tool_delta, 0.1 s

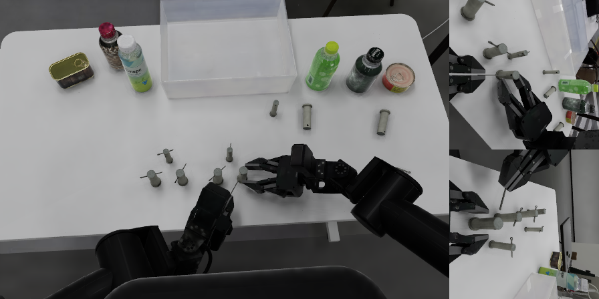R 61 810 264, -89 42 16, 18 0 98, 35. L 4 785 194, 37 64 67, 88 0 -48, 3. Camera 846, 0 93 38, 100 0 0

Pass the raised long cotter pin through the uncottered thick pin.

R497499516500500500496 L503499505500499500497
